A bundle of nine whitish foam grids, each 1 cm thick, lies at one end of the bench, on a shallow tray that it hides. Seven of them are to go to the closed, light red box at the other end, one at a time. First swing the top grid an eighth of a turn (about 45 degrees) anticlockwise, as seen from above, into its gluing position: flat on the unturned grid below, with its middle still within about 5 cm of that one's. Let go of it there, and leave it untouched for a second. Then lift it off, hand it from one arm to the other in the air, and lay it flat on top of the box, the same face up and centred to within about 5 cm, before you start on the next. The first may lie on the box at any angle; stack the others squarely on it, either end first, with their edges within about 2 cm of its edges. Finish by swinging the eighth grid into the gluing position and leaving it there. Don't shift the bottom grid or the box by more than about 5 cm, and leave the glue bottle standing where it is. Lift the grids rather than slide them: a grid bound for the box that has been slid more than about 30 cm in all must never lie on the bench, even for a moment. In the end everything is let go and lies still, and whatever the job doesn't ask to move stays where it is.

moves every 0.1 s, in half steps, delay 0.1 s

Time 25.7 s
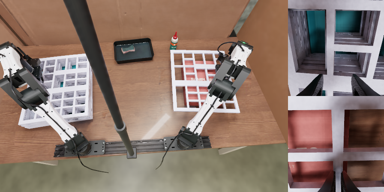C562 R605701384502600505600498497009 L350689372496600505599504515035

R510508499502500506492 L483504500502502493500
R515508499 L480504498502502495500
R512508498 L483506500504502494500
R504510499 L490504501504502494500
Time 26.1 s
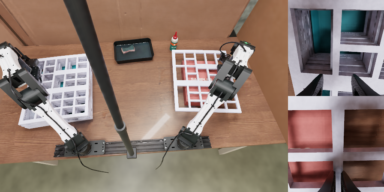C562 R608701384502600506600499496009 L348689371496600504599503515035

R497510499 L495504504504502494500
R496508499 L497504503502502495500
R496508499 L497504503502500495500
R496508499 L497504503502500495500
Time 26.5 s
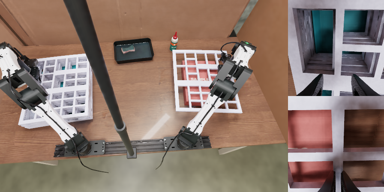C562 R608701384501600506600499497009 L347689371496600505599503514035

R497508499 L498504501
R499506498
hold
hold
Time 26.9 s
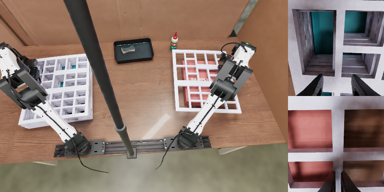C562 R608702384500600506600501497009 L347690371498600505599501514035

R499508498
R499514498
R497516497
R496522495
R496526495
R495528493
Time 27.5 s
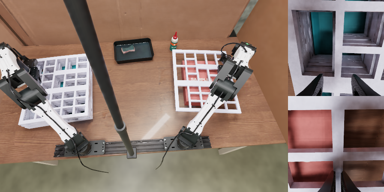C562 R608702384499600506600501497009 L347690371498600506599501514035

R495528493
R495530493
R495528493
R495528493
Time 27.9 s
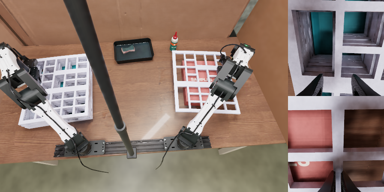C562 R608705384499600506600501497009 L347690371498600506599501514035

R495530493
R495526493
R495528491
R495530493
